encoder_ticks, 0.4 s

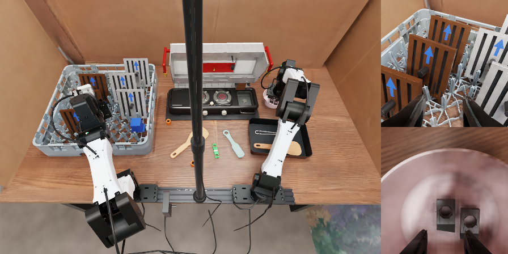R joints -18 134 105 -47 0 2, 489 -409 39, 26 -10 -96, -33 -95 1, 28. L joints 26 46 38 -17 0 0, 276 387 260, 81 40 -43, 44 -90 0, 31. Camera -196 12 880, 52 1 -86, 1 -100 -1
1847,3574,3240,1508,2049,2065,28,2344,2570,2481,1850,2047,2053,31

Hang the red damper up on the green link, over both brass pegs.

1847,3522,3337,1395,2047,2065,27,2344,2570,2481,1850,2047,2053,31
